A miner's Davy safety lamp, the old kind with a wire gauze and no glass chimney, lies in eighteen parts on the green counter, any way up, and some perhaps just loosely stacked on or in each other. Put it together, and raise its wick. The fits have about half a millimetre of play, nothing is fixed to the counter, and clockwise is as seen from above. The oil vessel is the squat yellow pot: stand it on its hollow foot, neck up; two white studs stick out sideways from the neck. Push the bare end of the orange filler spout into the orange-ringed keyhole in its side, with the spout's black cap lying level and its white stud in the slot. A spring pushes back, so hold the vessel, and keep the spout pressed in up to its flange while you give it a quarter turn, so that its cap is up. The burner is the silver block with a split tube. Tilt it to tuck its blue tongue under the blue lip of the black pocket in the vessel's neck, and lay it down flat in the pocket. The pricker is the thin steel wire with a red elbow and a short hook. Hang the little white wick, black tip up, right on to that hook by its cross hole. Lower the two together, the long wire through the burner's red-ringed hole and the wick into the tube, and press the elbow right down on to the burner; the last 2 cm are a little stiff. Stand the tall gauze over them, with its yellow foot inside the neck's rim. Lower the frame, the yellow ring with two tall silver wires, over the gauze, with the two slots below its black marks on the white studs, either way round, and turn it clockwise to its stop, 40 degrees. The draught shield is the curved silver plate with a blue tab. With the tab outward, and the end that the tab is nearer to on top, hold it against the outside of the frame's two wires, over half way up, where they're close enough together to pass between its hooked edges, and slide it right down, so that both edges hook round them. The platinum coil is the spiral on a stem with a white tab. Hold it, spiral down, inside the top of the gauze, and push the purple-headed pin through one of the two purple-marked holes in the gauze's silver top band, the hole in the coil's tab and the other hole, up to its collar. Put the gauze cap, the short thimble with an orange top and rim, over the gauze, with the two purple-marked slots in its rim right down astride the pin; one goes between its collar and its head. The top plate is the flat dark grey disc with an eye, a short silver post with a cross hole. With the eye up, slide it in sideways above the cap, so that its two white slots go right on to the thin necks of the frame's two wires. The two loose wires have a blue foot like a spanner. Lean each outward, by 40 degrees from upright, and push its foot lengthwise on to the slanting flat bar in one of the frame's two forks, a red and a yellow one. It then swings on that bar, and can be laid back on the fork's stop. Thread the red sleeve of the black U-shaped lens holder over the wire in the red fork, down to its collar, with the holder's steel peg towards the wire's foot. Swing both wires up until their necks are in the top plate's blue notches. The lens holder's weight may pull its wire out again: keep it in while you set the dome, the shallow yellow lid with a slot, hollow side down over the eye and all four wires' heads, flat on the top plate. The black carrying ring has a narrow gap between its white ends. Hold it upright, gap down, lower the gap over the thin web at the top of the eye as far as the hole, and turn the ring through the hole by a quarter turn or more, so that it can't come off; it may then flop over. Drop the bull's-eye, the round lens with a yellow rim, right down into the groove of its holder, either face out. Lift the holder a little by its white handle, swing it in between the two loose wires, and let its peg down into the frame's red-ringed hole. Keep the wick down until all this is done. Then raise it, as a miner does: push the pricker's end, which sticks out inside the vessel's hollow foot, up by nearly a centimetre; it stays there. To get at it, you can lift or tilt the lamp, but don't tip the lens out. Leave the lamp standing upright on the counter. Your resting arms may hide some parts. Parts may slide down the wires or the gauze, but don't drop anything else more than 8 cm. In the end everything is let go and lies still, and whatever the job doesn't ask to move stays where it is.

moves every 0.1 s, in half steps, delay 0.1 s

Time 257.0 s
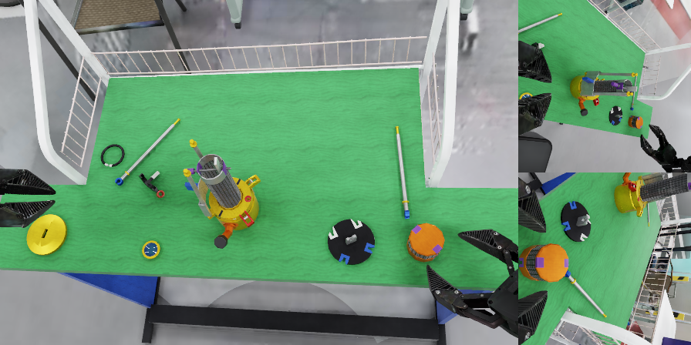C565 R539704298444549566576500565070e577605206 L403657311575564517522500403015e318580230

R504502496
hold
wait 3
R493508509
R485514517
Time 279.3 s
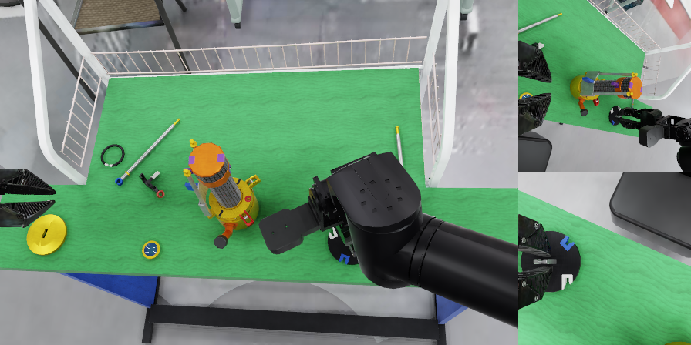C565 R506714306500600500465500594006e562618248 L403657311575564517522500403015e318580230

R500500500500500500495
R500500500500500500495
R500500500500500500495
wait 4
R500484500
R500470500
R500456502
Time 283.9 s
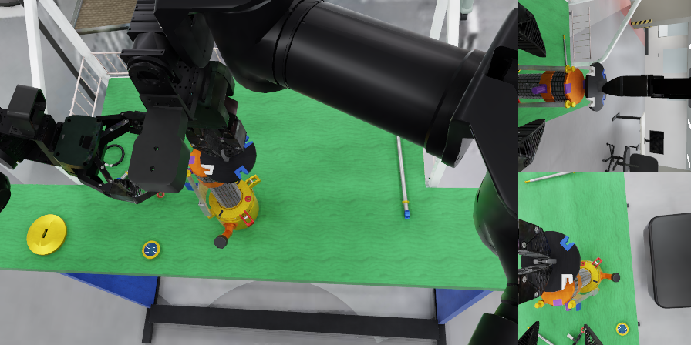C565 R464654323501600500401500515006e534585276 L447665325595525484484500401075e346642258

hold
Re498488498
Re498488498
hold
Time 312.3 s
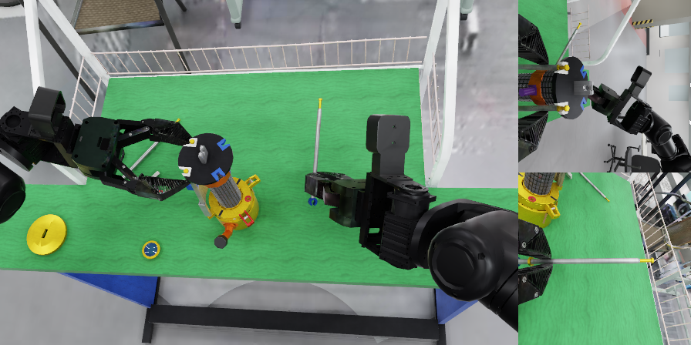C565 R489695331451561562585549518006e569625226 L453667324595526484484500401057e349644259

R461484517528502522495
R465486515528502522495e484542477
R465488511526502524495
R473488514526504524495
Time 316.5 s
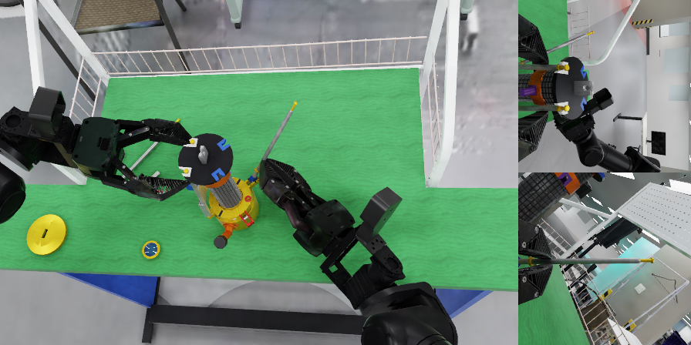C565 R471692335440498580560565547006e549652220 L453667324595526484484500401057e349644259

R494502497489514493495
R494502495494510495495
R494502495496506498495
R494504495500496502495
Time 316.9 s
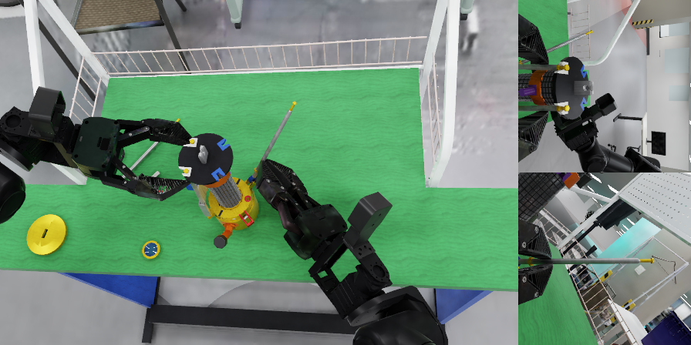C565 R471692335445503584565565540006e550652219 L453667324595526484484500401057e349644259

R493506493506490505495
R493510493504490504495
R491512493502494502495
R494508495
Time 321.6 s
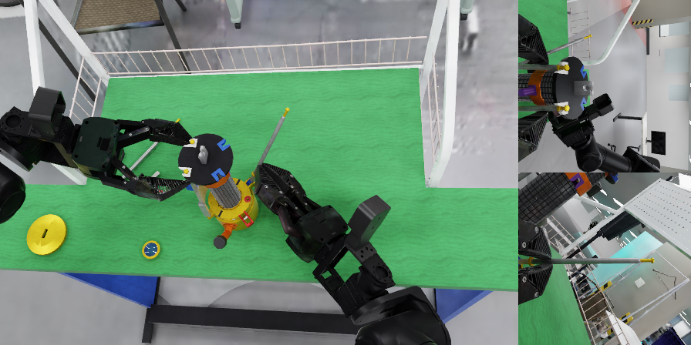C565 R469692334440498580566556550006e549653220 L453667324595526484484500401057e349644259

R494496497514500481495
R496496498513498483495
R496496496514498481495
R494496497514500481495
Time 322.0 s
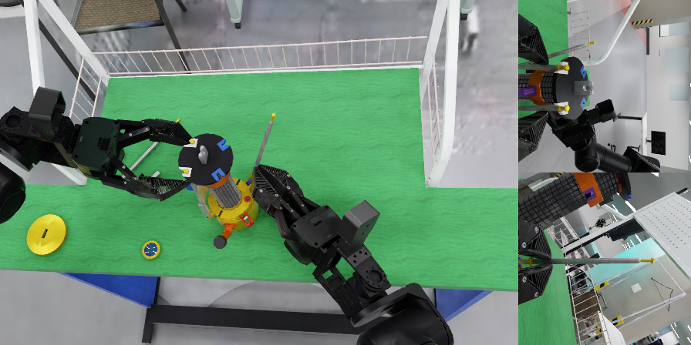C565 R468692333439498580573540556006e549653221 L453667324595526484484500401057e349644259

R496496496514500481495
R496496496514500481495
R496498496514500481495
R496498496514500481495
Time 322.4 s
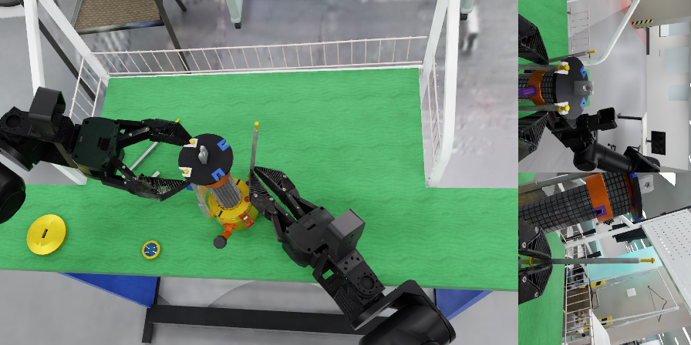C565 R466691331439499580578521559006e549652221 L453667324595526484484500401057e349644259

R496498496514500481495
R496500498514500481495
R498500500509500489495
hold
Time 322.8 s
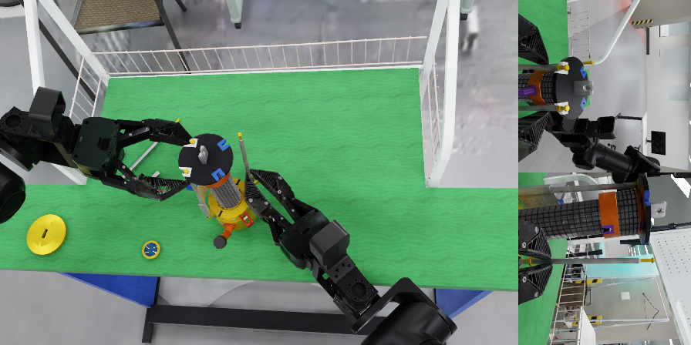C565 R465691331439499579579508561006e549652222 L453667324595526484484500401057e349644259

hold
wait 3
R500500502500500496495
hold
R500500500502500496495
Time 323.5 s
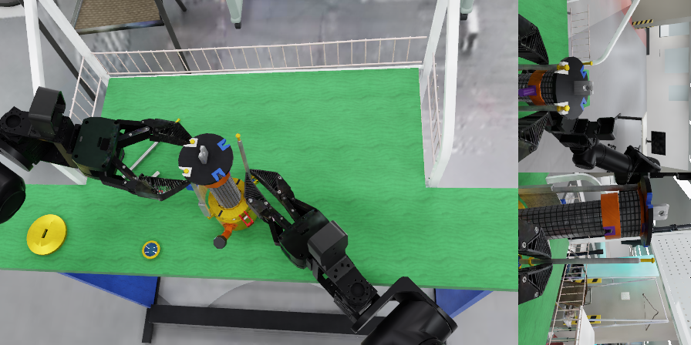C565 R465691331439500579579507561006e549652222 L453667324595526484484500401057e349644259

R500498500
R500498500502500496495
R500500500
R500500500500500496495
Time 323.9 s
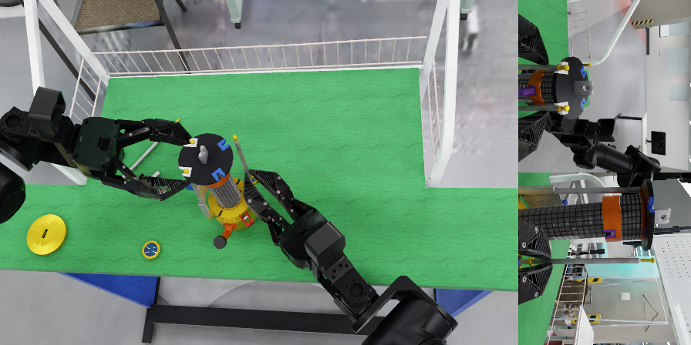C565 R465691331439500579579504561006e550651222 L453667324595526484484500401057e349644259

R500498500501500494495
R498498500
R500498500502500496495
hold
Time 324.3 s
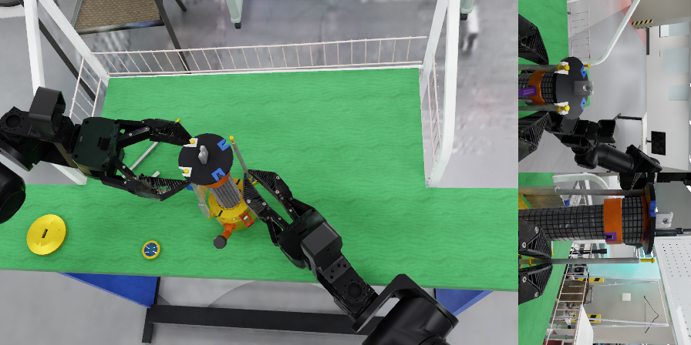C565 R465691331439501579579501561006e551651222 L453667324595526484484500401057e349644259

R500500500502500498495
R500498500504500496495
hold
R500500500502502498495
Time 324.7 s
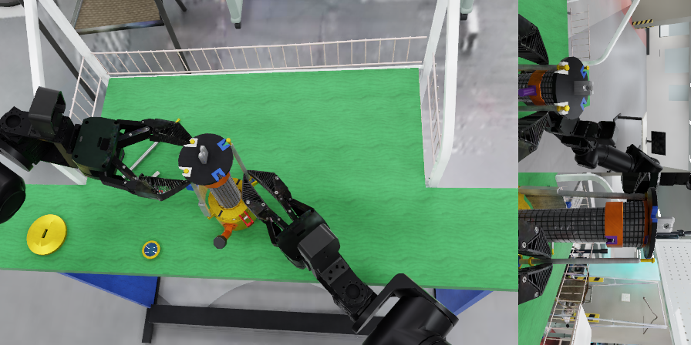C565 R464691330439502579579498561006e551651222 L453667324595526484484500401057e349644259

R500500500502502496495
R500498500502500496495
hold
R500498500504500498495
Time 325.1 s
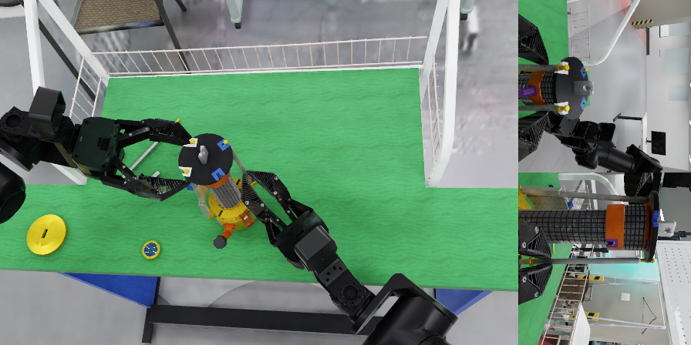C565 R464691330440502580579496561006e551651223 L453667324595526484484500401057e349644259

hold
hold
hold
hold
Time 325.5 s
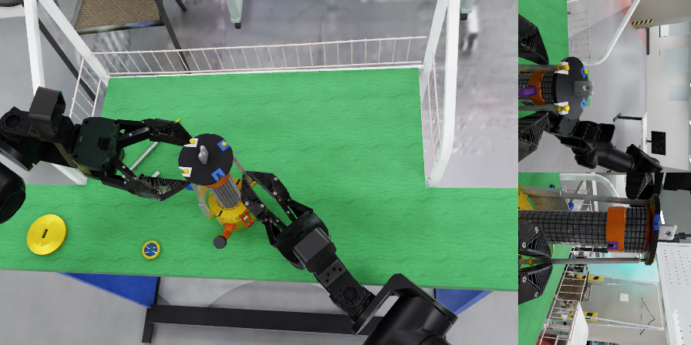C565 R464691330439502580579494561007e551651223 L453667324595526484484500401057e349644259

R500498502500500500514
R500498500500500500505
R500498500
hold
hold
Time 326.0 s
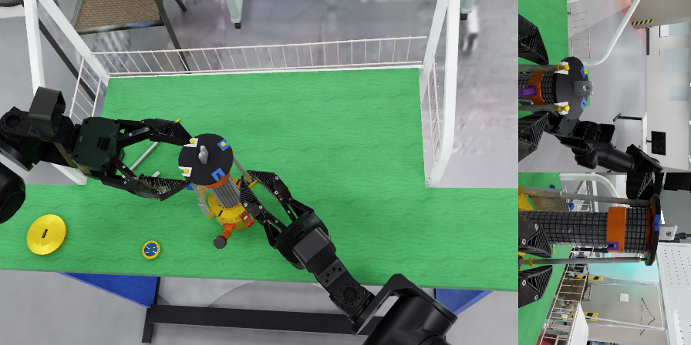C565 R464691330439502579579494561011e551651223 L453667324595526484484500401057e349644259

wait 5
L500500500500500500516
L500500500500500500516
L500500500500500500514
L500504498500500500507
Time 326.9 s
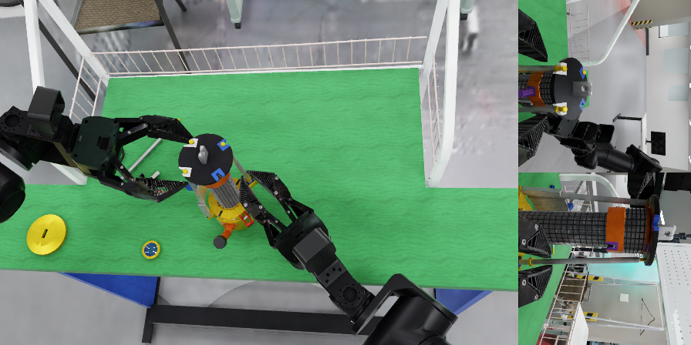C565 R464691330439502579579494561011e551651223 L453666324595526485484500401070e349644259

hold
hold
L500504498
L500504498
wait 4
R506500496 L478494504
R509500491 L454488506
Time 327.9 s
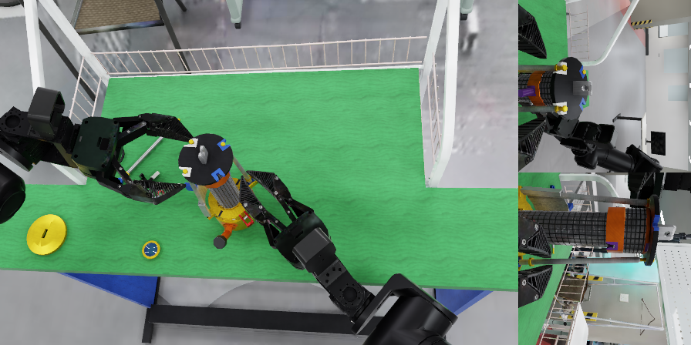C565 R464691330439502579579494561011e551650222 L452666324595526484483500401072e348643258

R513500483 L449488510498496502500
R514500479 L456492508496494504500
R521500468 L470502501493486511500
R527500462 L480512496489476517500
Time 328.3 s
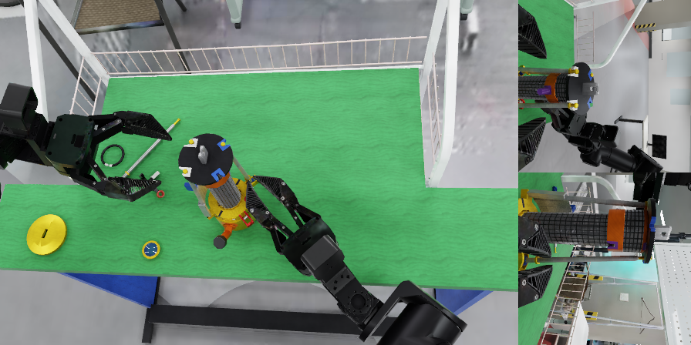C565 R468691326440501580579494560011e554648220 L443665327595530490491497400072e342640255

R524496470487500507500 L487514489488472521500
R516490481475500512500 L489514491490472521500
R512482481471496516500 L489516493490472521500
R514480479469496517500 L488520497490472521500
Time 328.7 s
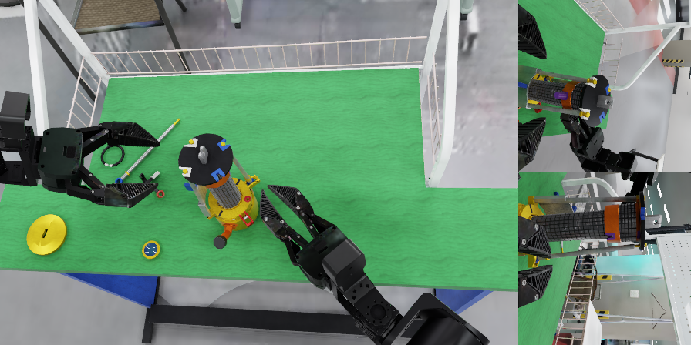C565 R473689321439509579579509560011e561641216 L440670326589544508515488402072e335635251

R518480480469498517500 L488520503490472521500
R517474483469498517500 L487522507490472521500
R521474482469498517500 L487524513490472521500
R521472482471500516500 L486524521492472521500
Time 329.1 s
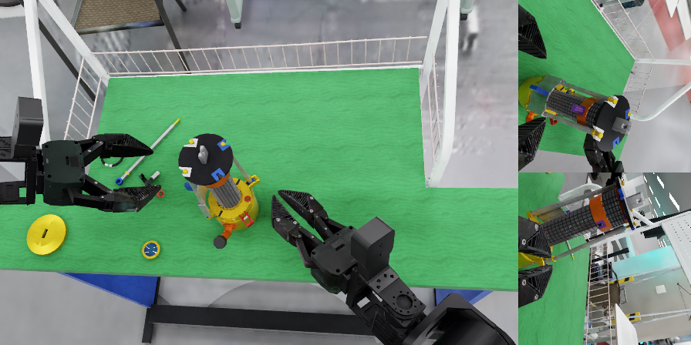C565 R479686317437522575576536554011e569629213 L435677329575561524541484410072e335634252

R523474482471500516500 L487528531490472521500
R524474480471500518500 L483532540488472521500e549534538
R527474482473500516500 L480534550488476521500
R523476482477500514500 L478534554488480519500
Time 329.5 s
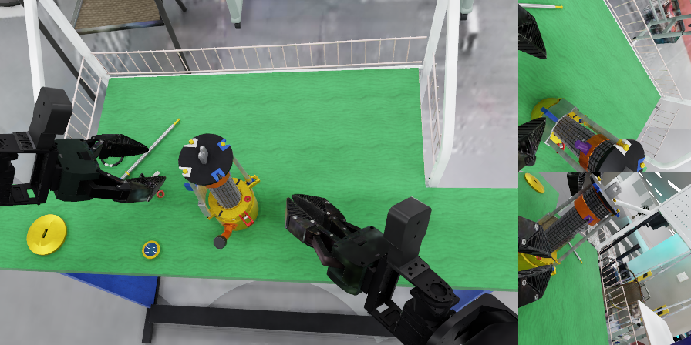C565 R484682313435529570572554544011e574619212 L432684336561573531558485420072e342638258

R517478489483500509500 L482526546491486515500
R519482486483500509500 L482530546489490515500
R523480486483500511500 L476536554488490519500
R525480486483500511500 L477536556488490521500e537462563
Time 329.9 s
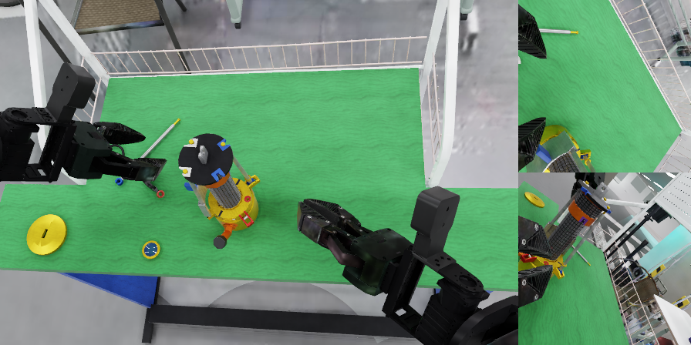C565 R489678310433533566567566535011e576610210 L427691346548583530567487427072e351637267

R513486493489500507500 L487522533493494513500e515464541
R519484490488500505500 L481524538493496515500
R525478484483502509500 L475534542490496519500
R529476488485502509500 L480530544490496519500
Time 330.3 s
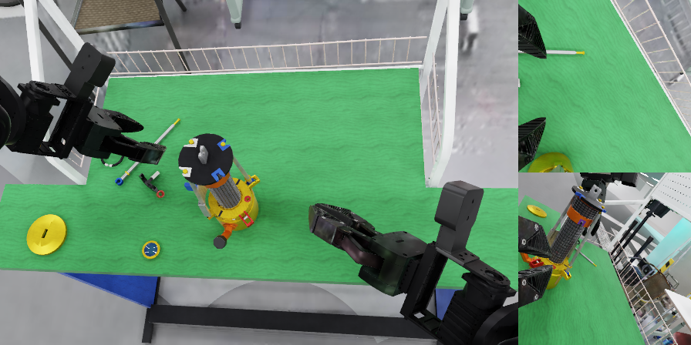C565 R494675307432537563563573526011e578602208 L424697355537589526571491430072e358632277

R517484491491500507500 L483522532493498515500
R519486490490500505500 L486518523495498512500
R521484488490502505500 L486518521495498512500e524466528
R521484492492502505500 L490514519495498510500e524466526
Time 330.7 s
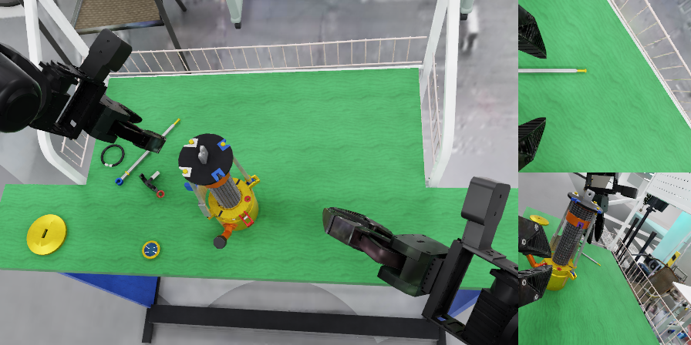C565 R499672305430539560559578518011e578594206 L421703360526594521573495431072e366626284

R513488491492500505500 L484510521497498510500
R514490495494500502500 L491510515499498506500
R514490497496500502500 L495508512499498506500
R512490497496502504500 L493508511499500506500
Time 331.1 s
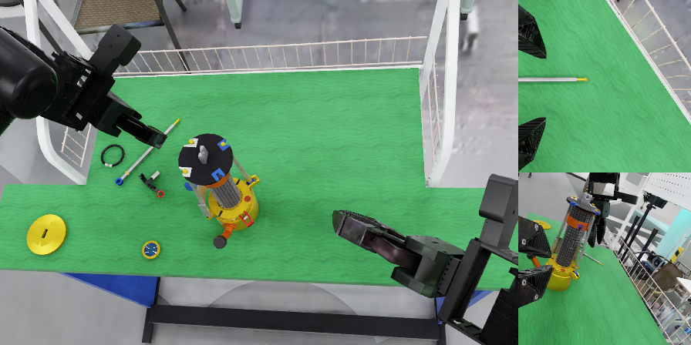C565 R500670303429540558557580515011e578590205 L419705363521596520574498432072e370622287

R512492497 L497506510499500506500
R512494495496500502500 L493508511497498506500e519476514
R506496496 L499502506e511476511
R504496502e499488506 L491496509
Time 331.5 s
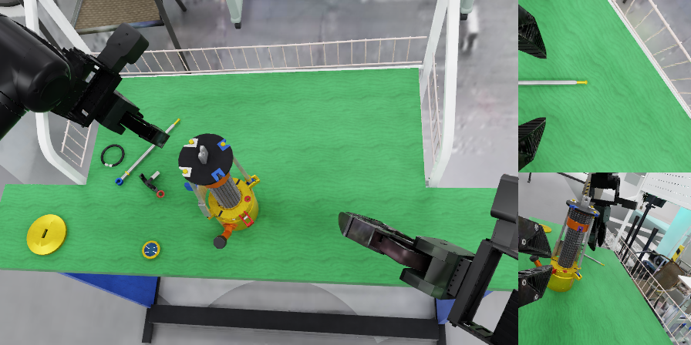C565 R502669302429540558556582512011e578588205 L418706364518597518574499433072e373620289

R502498502e499492506 L496498502
hold
hold
hold
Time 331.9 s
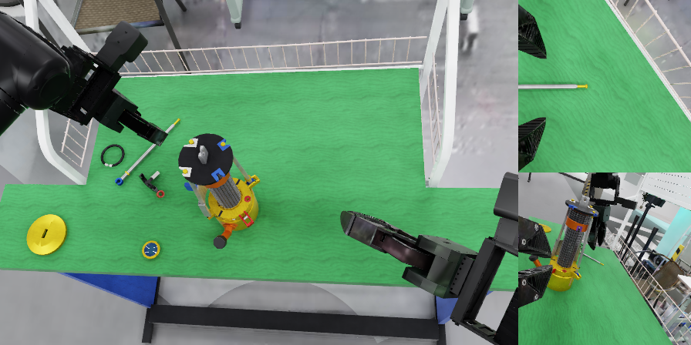C565 R503669302429540558556582513011e578587205 L418706364518597518574499433072e374619290

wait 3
L504514504500500500460
L506526505500500500460
L506530501500500500460
L502526500500500502473
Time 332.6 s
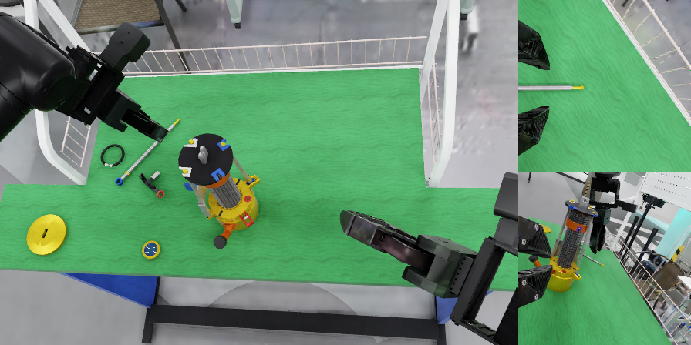C565 R503669302429540558556582513011e578587205 L419709366518596519574500433034e375620290

L502522500500500502485
L506518500500502500492
L502518500
L504518500
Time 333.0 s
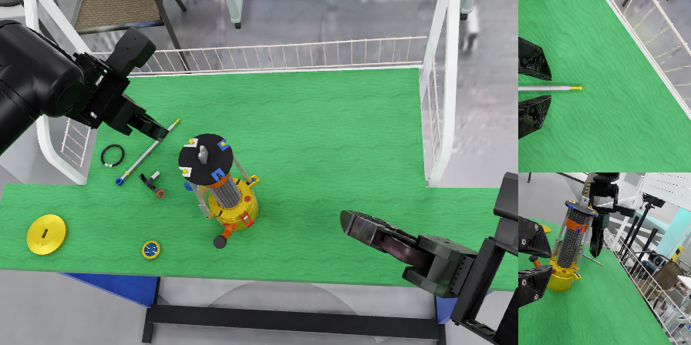C565 R503669302429540558556582513011e578587205 L419713367517597520574501432020e377621290

L506518500
L504514498
L502508498
L502504498
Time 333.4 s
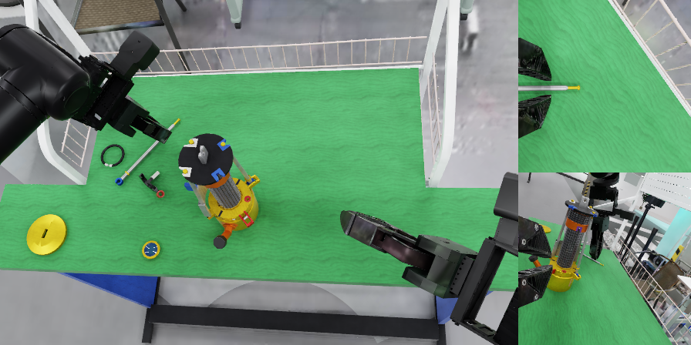C565 R503669302429540558556582513011e578587205 L419715367517597520574500433020e378622290

L502504496
L502504496
L502502498
hold
L502502498498500500480
L502502498498500500480
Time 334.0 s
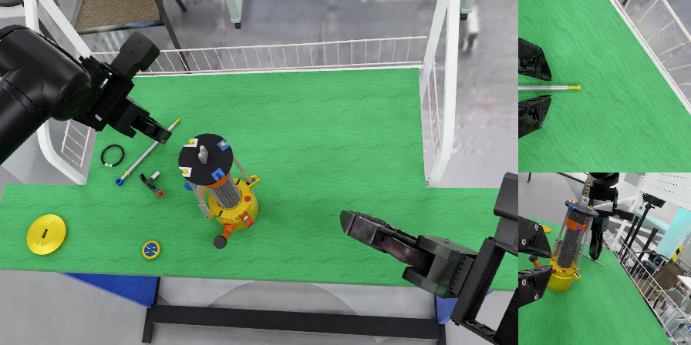C565 R503669302429540558556582513011e578587205 L419715366517597519574500433013e378622290

L502500500500500500487
L500500500500500500494
L502500498500500500494
L502500498500500500494
